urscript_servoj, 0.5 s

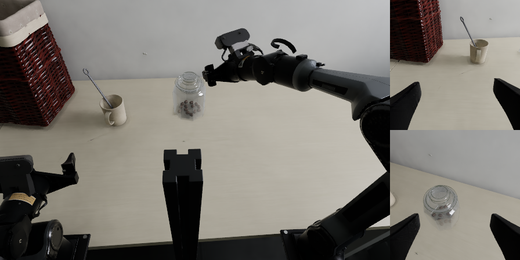R joints 24 92 -66 -1 11 0, 428 -104 252, 76 34 -56, 41 -91 0, 95. L joints 6 1 -1 3 23 -1, 170 325 178, 95 13 -30, 13 -99 -3, 100. Camera -154 -5 651, 66 -3 -75, -3 -100 2
servoj([0.4276, 1.6053, -1.1443, -0.0228, 0.1951, 0.0032]) # right
rq_move(11) # right
servoj([0.0997, 0.0119, -0.0110, 0.0535, 0.4027, -0.0177]) # left
rq_move(0) # left

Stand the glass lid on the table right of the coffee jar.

servoj([0.4962, 1.9292, -1.4107, -0.0073, 0.2169, -0.0179]) # right
rq_move(12) # right
